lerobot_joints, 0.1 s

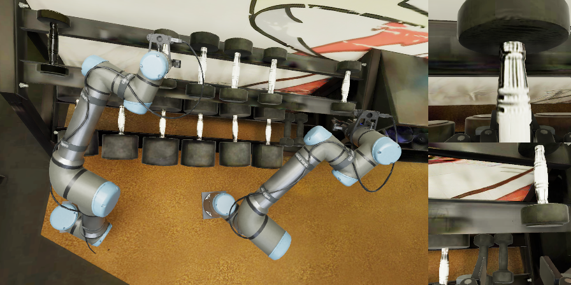R joints -133 -82 -57 -91 102 -34, 296 -774 763, 61 -30 -73, -18 -95 24, 57. L joints -121 -113 -32 -89 101 -24, 573 -62 685, 61 -16 -78, -12 -99 12, 28. Camera -2 -9 1530, 26 -25 -93, -8 -97 24
{"right_j1.pos": -133.1, "right_j2.pos": -81.7, "right_j3.pos": -57.1, "right_j4.pos": -91.1, "right_j5.pos": 101.6, "right_j6.pos": -33.9, "right_grip.pos": 66, "left_j1.pos": -121.4, "left_j2.pos": -112.6, "left_j3.pos": -32.4, "left_j4.pos": -88.7, "left_j5.pos": 100.7, "left_j6.pos": -24.0, "left_grip.pos": 32}

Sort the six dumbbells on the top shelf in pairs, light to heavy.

{"right_j1.pos": -133.1, "right_j2.pos": -81.7, "right_j3.pos": -57.1, "right_j4.pos": -91.1, "right_j5.pos": 101.6, "right_j6.pos": -33.9, "right_grip.pos": 67, "left_j1.pos": -121.2, "left_j2.pos": -113.8, "left_j3.pos": -25.8, "left_j4.pos": -93.0, "left_j5.pos": 100.7, "left_j6.pos": -23.9, "left_grip.pos": 21}
